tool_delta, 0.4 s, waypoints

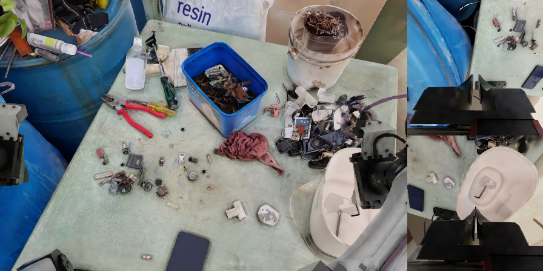R 308 618 205, -7 93 36, 99 3 14, 2. L -389 635 259, 5 91 41, 99 0 -11, 13. Camera 815, 0 87 49, 100 0 0

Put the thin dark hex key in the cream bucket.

R482535523484505533498 L500500500500500500499
